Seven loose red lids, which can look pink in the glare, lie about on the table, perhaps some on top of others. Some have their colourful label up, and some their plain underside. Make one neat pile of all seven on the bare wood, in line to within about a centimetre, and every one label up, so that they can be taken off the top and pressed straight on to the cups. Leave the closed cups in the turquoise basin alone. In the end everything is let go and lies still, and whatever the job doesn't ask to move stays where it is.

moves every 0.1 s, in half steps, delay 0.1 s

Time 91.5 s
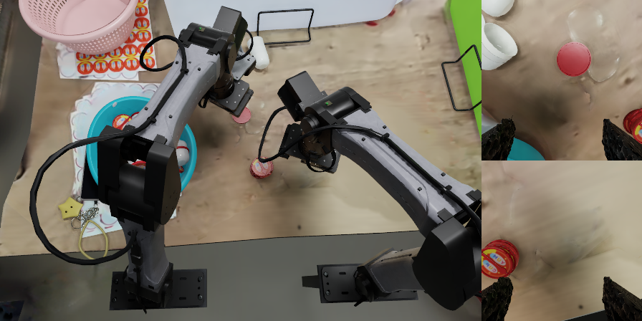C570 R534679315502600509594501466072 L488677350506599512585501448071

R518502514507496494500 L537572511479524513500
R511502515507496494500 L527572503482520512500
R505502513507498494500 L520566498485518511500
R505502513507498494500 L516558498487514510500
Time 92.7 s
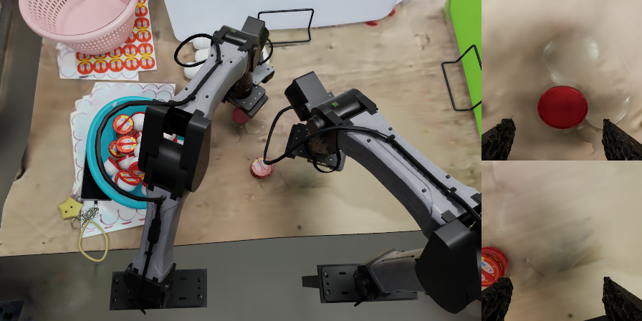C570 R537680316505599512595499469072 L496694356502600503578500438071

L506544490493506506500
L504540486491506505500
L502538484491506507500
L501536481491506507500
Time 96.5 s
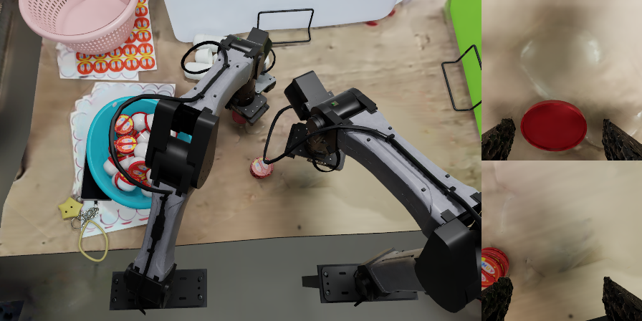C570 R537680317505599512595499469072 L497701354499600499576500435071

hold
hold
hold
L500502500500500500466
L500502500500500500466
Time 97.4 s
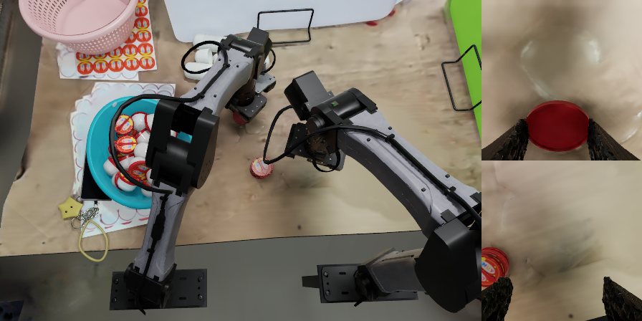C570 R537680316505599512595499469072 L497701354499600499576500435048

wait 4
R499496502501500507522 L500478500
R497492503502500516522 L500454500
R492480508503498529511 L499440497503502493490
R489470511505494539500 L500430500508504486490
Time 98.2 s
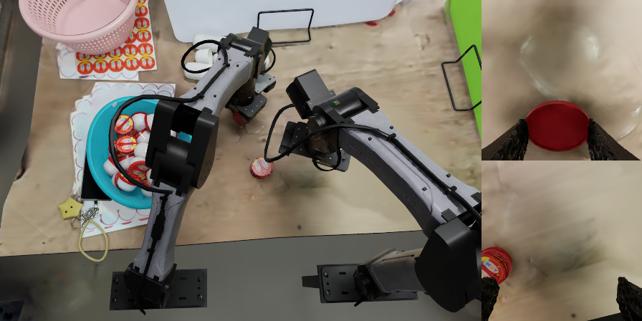C570 R537680317501599511595502468093 L497700354499600498576500435048

R482458512509492547500 L499426493515508474490
R476450512511490552500 L501414487521512461490
R470450509512488555500 L503408493527514451490
R466452508512486555500 L513408505535516443490
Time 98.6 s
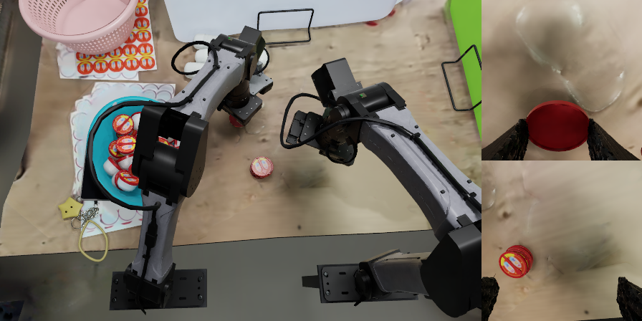C570 R536677320484598513592519467093 L495696350503600498574497433048

R463450506511486557500 L519416506535518441490
R462450503511486557500 L523420501536520439490
R460450503511486557500 L526420500536520439490
R458450502513486557500 L525416502539520438490
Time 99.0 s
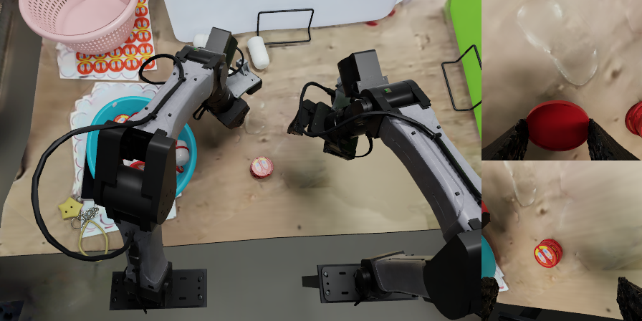C570 R533671323460590515585543469093 L492687345524597507570488429048

R457450499515486558500 L526410500541520439490
R456450497514488560500 L525410497541522439490
R455446499514488560500 L525408493543522440490
R454442500516488561500 L524408490543522438490
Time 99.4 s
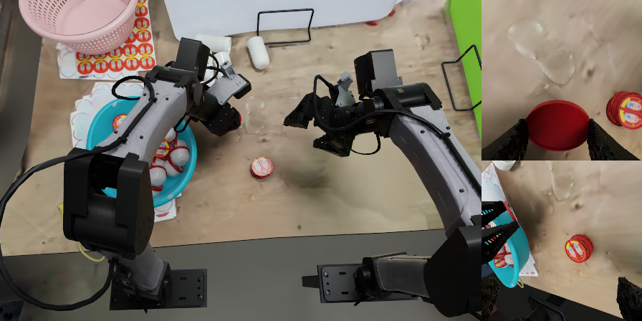C570 R528667325438577515572563472093 L491681341546587515562480424048

R452442500516488561500 L523406486543522438490
R453444498514490560500 L523404486543524438490
R453446498514490560500 L526400485545524439490
R453444498513492562500 L526400480545524439490
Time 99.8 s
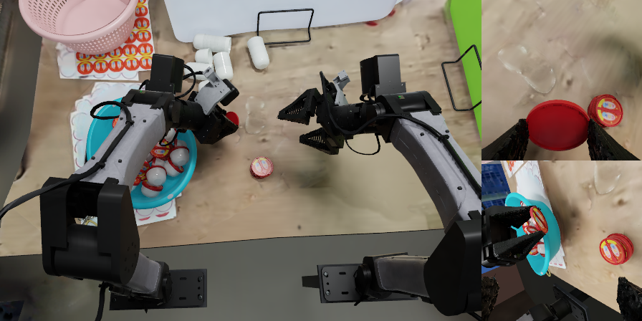C570 R521662326419556515552582477093 L490675336568569522552475418048

R453444498515492563500 L525400476545524439490
R454440496515492563500 L524398473545524439490
R452434495519490562500 L527396472546524441490
R451428493522488561500 L530396469546524441490
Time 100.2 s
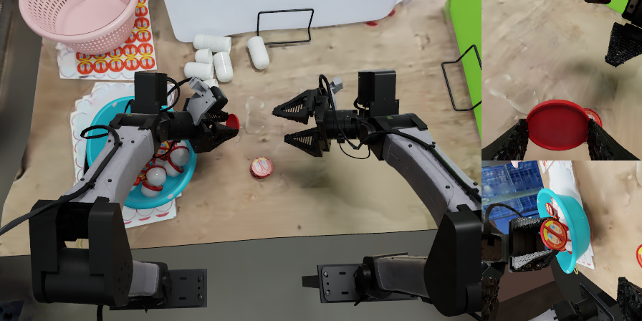C570 R517662327408536516532592476093 L492669332582551525542474413048

R448426489525488554500 L536396472544524441490
R451434488522488546500 L539400475542522442490
R460450486518490536500 L531410483536520455490
R468458482513490525500 L531414487534518465490
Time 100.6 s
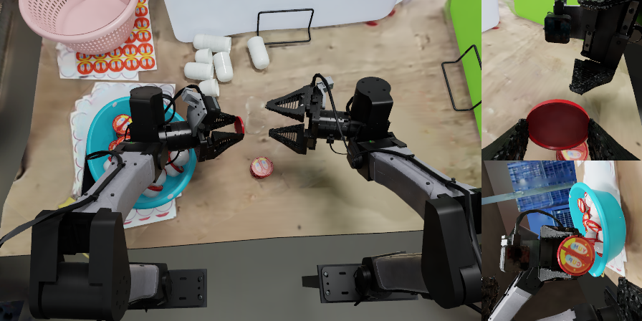C570 R509657328402512517508598480093 L496663328594524526531477408048

R478460480515492517500 L534424491531518472490
R484466482513494510500 L536444487524516478490
R486482481508496506500 L530458486518514482490
R490492483506498502500 L521464487514512486490
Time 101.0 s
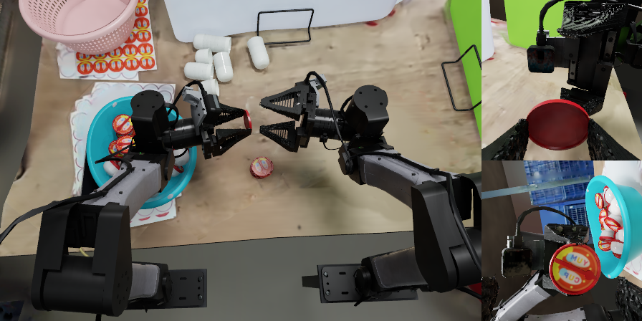C570 R506652328401503515501599485093 L500657328597510524526483405048

R493496486 L517468490513510490490
R496498488 L519476491511508494490
R498498488 L523482492509508495490
R498498488 L522486494506506496490
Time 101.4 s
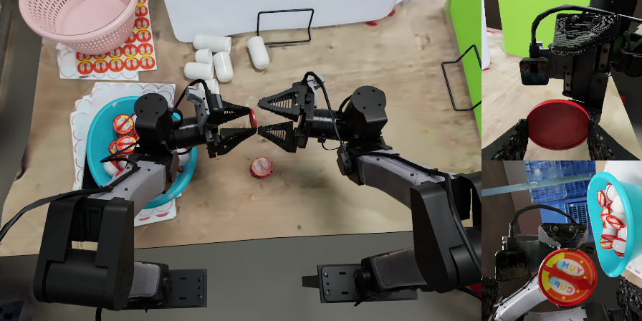C570 R505652327401503514501599485093 L503654328597506522523486404048

R498498488 L514486497506504496490
R498496490 L506486500506502496490
R498492495 L504486502508502497490
R501490498 L503486503508502497490
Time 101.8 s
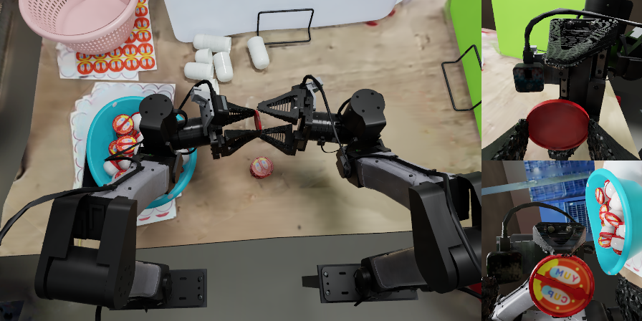C570 R505653326401503513501599485093 L505654327598505520521485403048

R502490501 L504486502508502497490
R502492501 L502488501505502498490
R502494501 L502490501
L502492501
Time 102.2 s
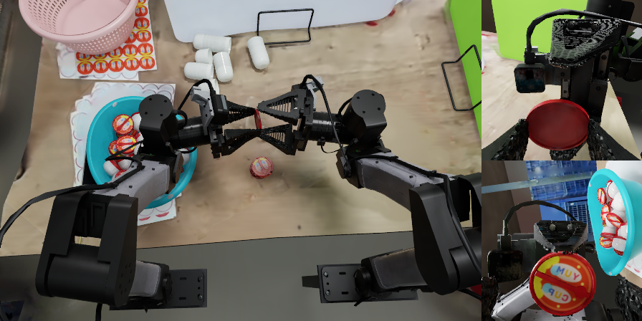C570 R505652325401502513501599487093 L505653327598504520521487403048

L502494501
L502494501
L501496503
L499496502
L499496502
hold
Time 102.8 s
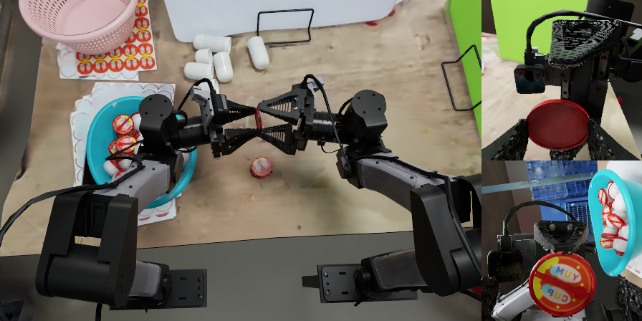C570 R505652325401502514500599487093 L505653327598504520520487403048

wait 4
R500504504
R499506508
R499506508
R499506508
R499506508
R499506508
R497506507
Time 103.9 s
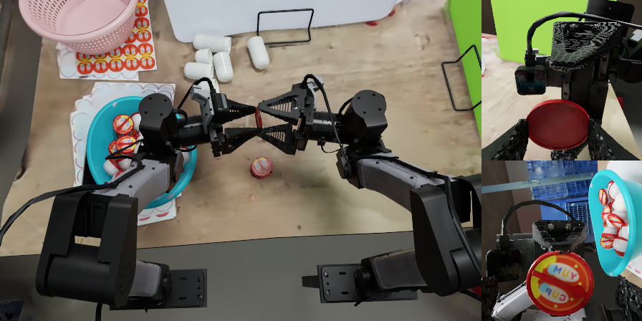C570 R505652325401502514500599487093 L505652327598504520520488403048

R497506507
R500504506
R500498506
R498496504
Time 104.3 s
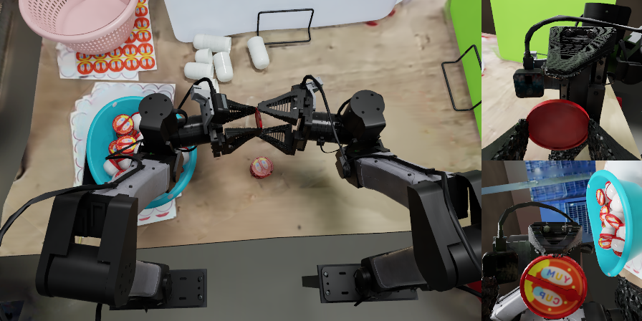C570 R505653326401503513501599486093 L505652327598504520520487403048

R498496504
hold
hold
hold
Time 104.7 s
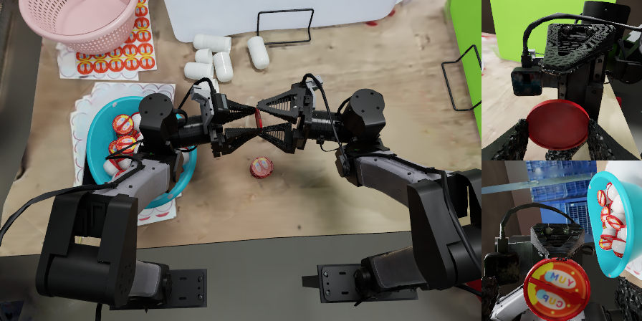C570 R504653326401502514501599487093 L505653327598504520520487403048

hold
R500500500500498500460
R500500500500498500460
R499500497500498500463
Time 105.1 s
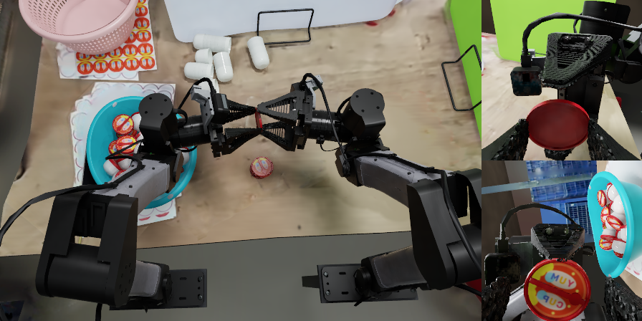C570 R504652327401502514500599487064 L505653327598504520520487403048

R500500496500498500483
R500498496500500500490
R501498498500500500490
R501498498500500500490
L500500500500498500525
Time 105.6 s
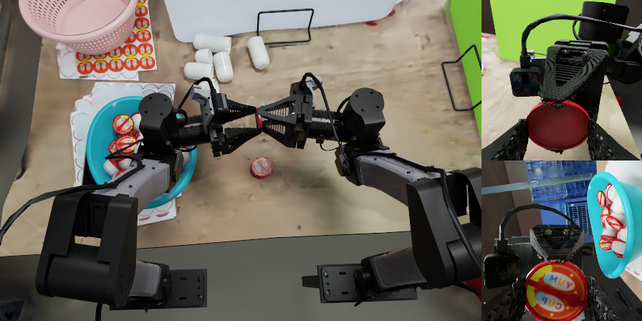C570 R504653327401502514501599487048 L505652327598504520520487403048

L500500500500498500525
R505500498 L496500498500498500517
R509500499 L490500498
R522504500503498493490 L478502495498494506500
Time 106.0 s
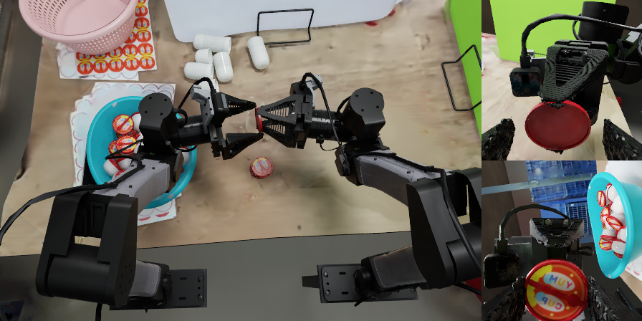C570 R504653327401502514501599487048 L505652327598504520520487403072

R534508501506496485490 L469502491493492512500
R542516498512492470490 L459502489488484523500
R540518488517488459490 L457502489482480532500
R530536474516484452490 L457510495477476538500
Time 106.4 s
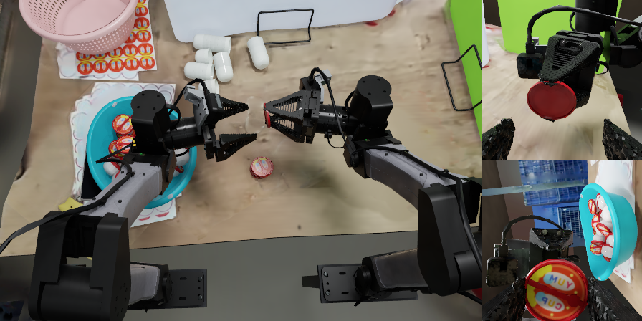C570 R509653331402509516508599491048 L501651326597510523525485404072

R528562460510484446490 L451526497471470542500
R525578452508484438490 L450542494465468546500
R523580451510486435490 L447544491465468548500
R519580449510486435490 L446538490468468550500
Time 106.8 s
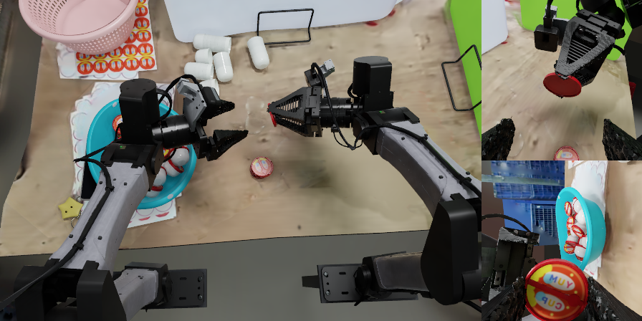C570 R512657331406530514530595503048 L495651326590530533539480410072

R514580452509486437490 L444534489471468549500
R506572455510486439490 L442532489471470549500
R503562462514486441490 L441530491471470549500
R504554469516488442490 L440526492474470548500
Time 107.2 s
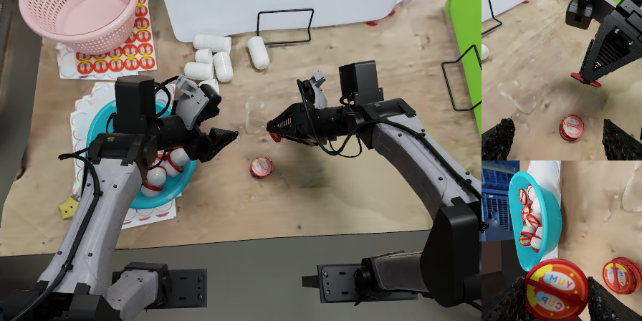C570 R514668326418556512557582510048 L488654326576553538556478420072

R504546474518490442490 L441526491474470548500
R505540478519490443490 L441528491471470549500
R507538479521492444490 L445528492471470549500
R508536482521492444490 L446532495469468548500
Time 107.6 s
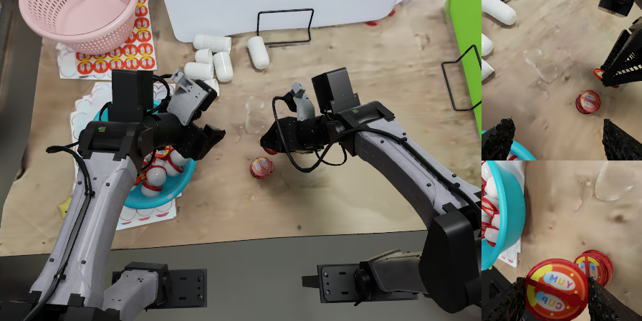C570 R512677323435575512576562520048 L481655326557571541570483431072

R509536484522492442490 L442538493465466546500
R511538485522492442490 L440538494465466546500
R512540486520494441490 L439534496467464547500
R515544489518494440490 L441532495473470543500
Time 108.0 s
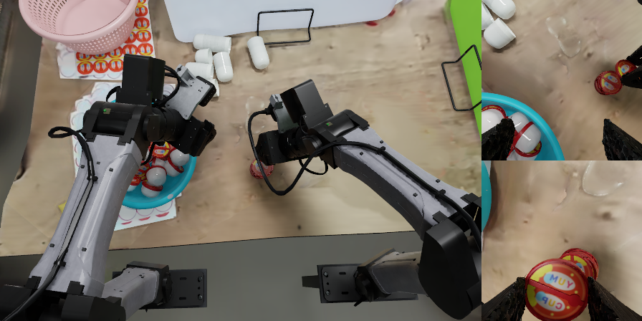C570 R511683320455588518587538531048 L475658326536586535581490443072

R517548490517496440490 L444530494478474536500
R520542493511500453490 L453524493485480526500
R522538494507502462490 L462518497490486518500
R523532497504504469490 L470512500494490510500
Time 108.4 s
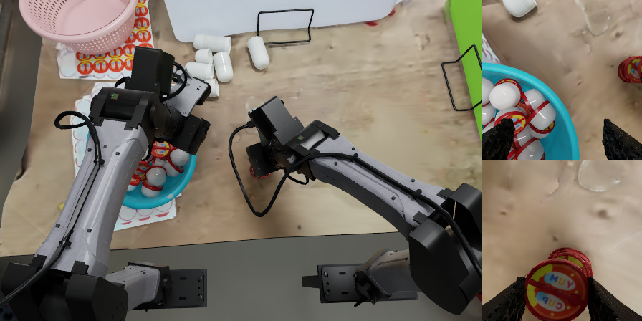C570 R509688319474593526591515539048 L469661325519594530587497451072

R518532492503502473490 L475510503497494507500
R515532491501502477490 L475510503497494507500
R514524493501502483490 L480510502497496507500
R513524495499504487490 L483510499497496507500
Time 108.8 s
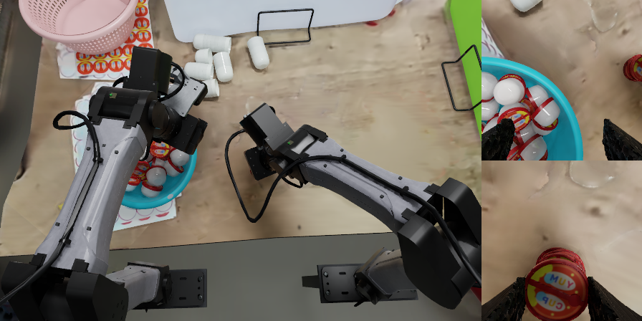C570 R510690319483594528592505539048 L467662325518594529588498453072

R512528492498504488490 L485510500497498507500
R510532491498502490490 L485510500497498507500
R509530489498502490490 L485510500497498507500
R512528488495502491490 L485510500497498507500
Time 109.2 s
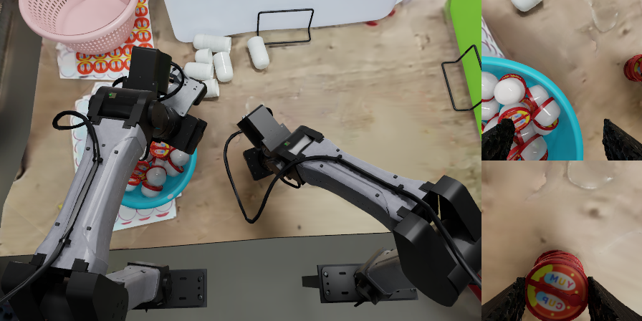C570 R510691319484594530592503539048 L467662325518594529588498453072

R515528485496502490490 L487508499496498505500
R517528485494502489490 L492506499
R517528485494502489490 L496502498
R518528484494502489490
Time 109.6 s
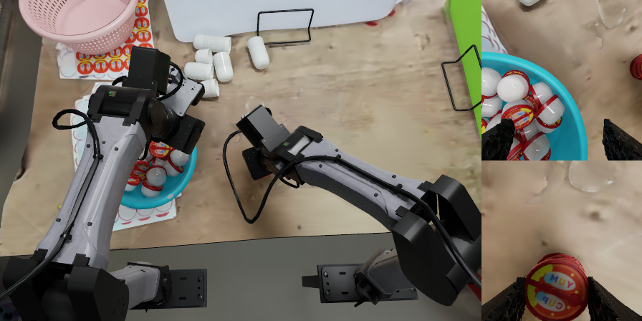C570 R510692320484594530592503538048 L466663326515595528589499454072

R515524485495500491490
R511514489496500494490
R506506496
R503502497
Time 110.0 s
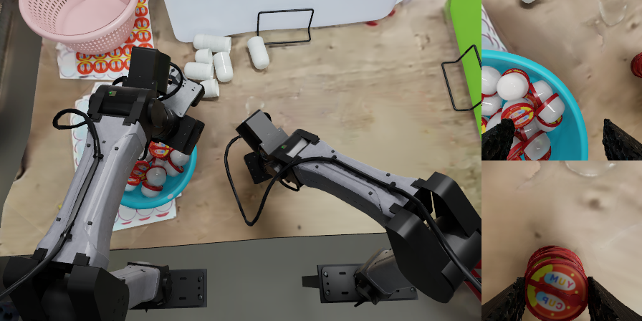C570 R511695318487595529592501538048 L465663325515595527589499454072

R503500497
hold
hold
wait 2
R497500501
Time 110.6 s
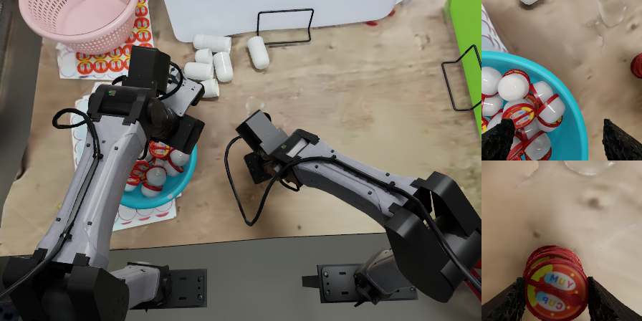C570 R512695318488595528592500538048 L465663325515595528589499454072

R491498505
R490498504
R489496506
R488490508
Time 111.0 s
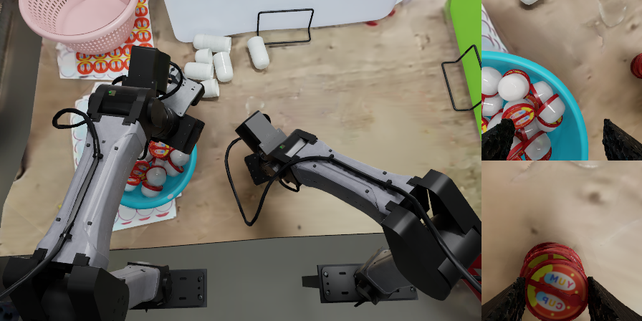C570 R512696317489596527592500538048 L465663325515595528589499454072

R489488511
R489488511
R489488511
R490488509
R493492506
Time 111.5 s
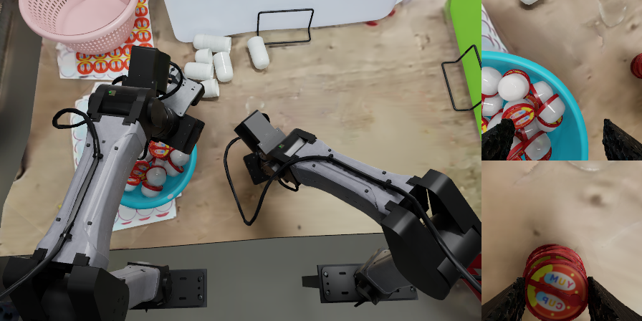C570 R511696318489596527592500538048 L465663325515595528589499454072

R497496503
hold
hold
R500500500500500500525
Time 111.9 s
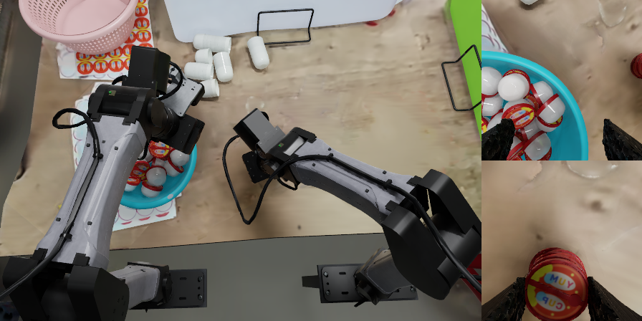C570 R511695318488595528592500538048 L465663325515595528589499454072

R500500500500500500525
R500472500500500500516
R500444500
R513418484
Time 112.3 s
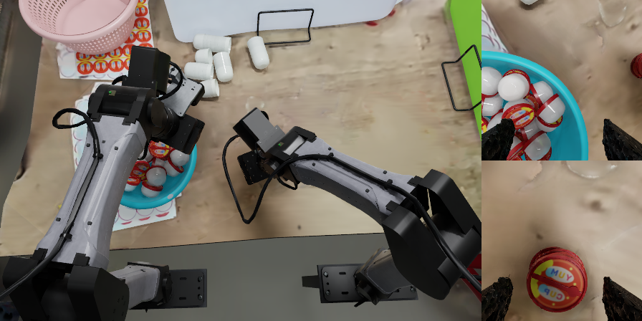C570 R510693319489595527592500538072 L465663325515595528589499454072

R530402465
R543388449
R545380449
R535398463
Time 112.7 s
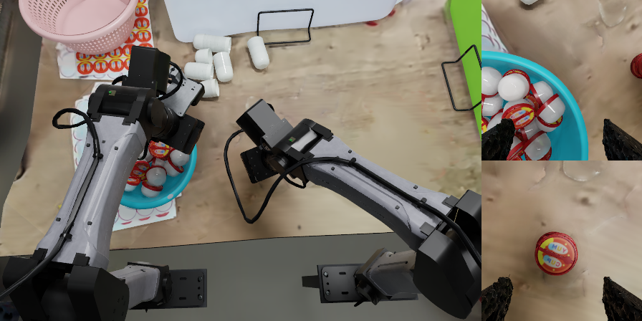C570 R513680315488595528592501538072 L465663325515595528589499454072

R528424470
R523458477
R518478482
R514484488
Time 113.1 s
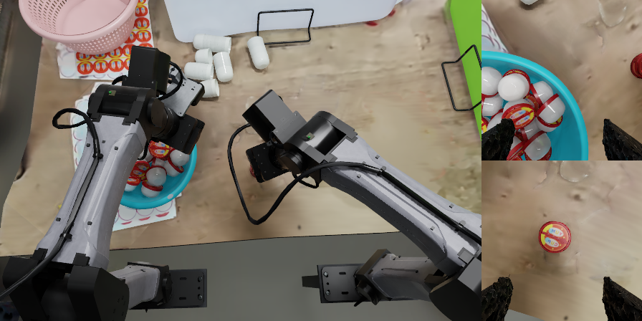C570 R515670312489596527592500538072 L465663325515595528589499454072

R509484493
R506482496
R503482497505500504500
R503484497
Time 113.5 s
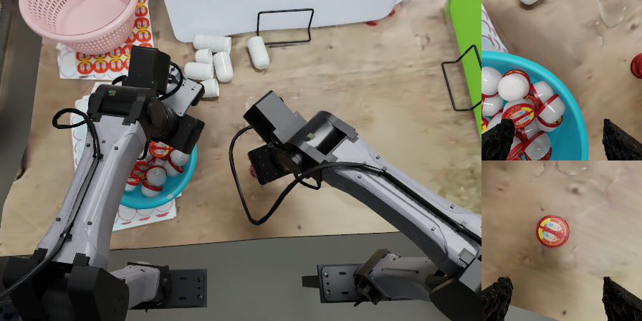C570 R516669311490596526592500538072 L465663325515595528589499454072

R503488499
R503496499
hold
hold
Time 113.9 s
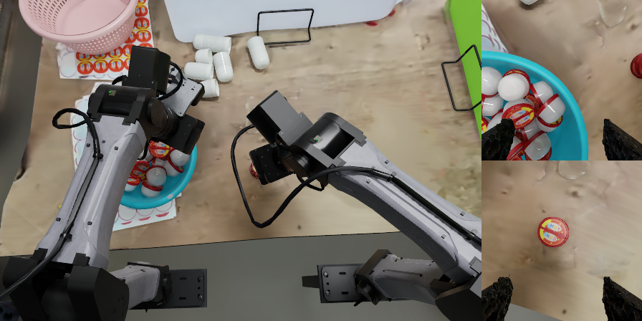C570 R516667311488595528592500538072 L465663325515595528589499454072

hold
hold
hold
hold
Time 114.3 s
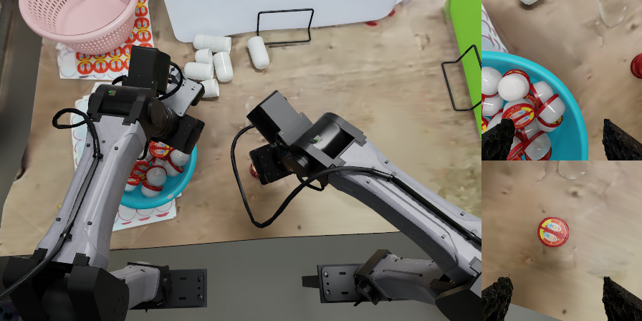C570 R516667311488595528592500538072 L465663325515595528589499454072

hold
hold
hold
hold
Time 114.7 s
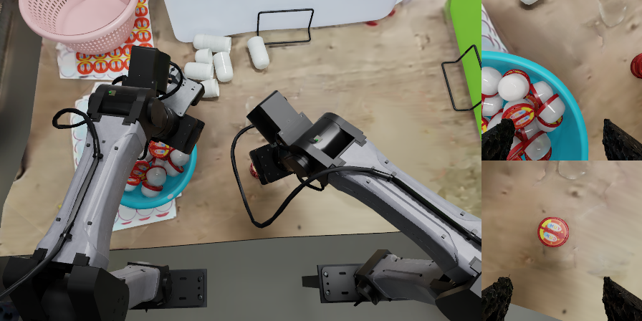C570 R516667311488595528592500538072 L465663325515595528589499454072

hold
hold
hold
hold
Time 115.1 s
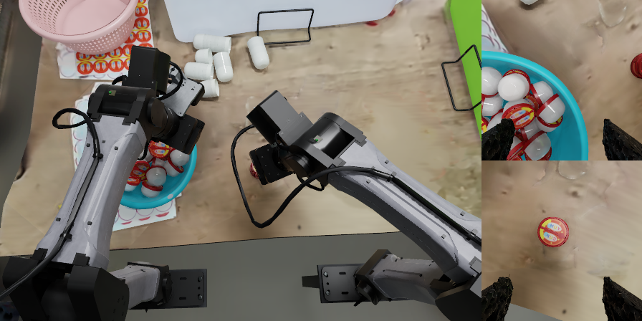C570 R516667311488595528592500538072 L465663325515595528589499454072

done
